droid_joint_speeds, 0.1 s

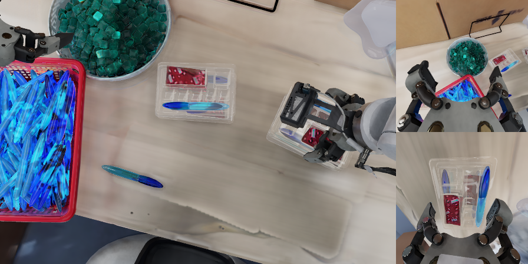R joints -35 -47 25 -86 -38 -38 60, 427 -158 79, 6 33 -94, 98 -19 -1, 120. L joints 83 -85 -117 -116 60 -35 -70, 455 340 232, 77 -24 -59, -28 -96 3, 121. Camera 232 22 926, 15 4 -99, 26 -97 0

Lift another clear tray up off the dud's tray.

[0.18, -0.19, -0.03, -0.05, 0.16, -0.02, 0.33, 0.00, 0.00, 0.00, 0.00, 0.00, 0.00, 0.00, 0.00, 0.00]
